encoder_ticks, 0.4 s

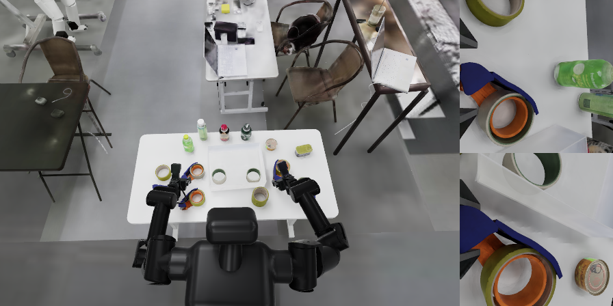R joints -21 -38 29 -91 -39 56 3, 514 -250 64, 51 24 -83, 44 -90 0, 44. L joints -4 21 -2 -106 30 62 11, 500 296 94, 67 -2 -74, -3 -100 0, 66. Camera -100 -17 1474, 49 3 -87, 3 -100 -2
1805,1619,2380,1015,1606,2683,2086,44,2006,2291,2027,845,2395,2749,2171,66

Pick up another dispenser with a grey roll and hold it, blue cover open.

1806,1621,2383,1022,1610,2677,2088,0,2005,2287,2026,849,2394,2748,2172,64
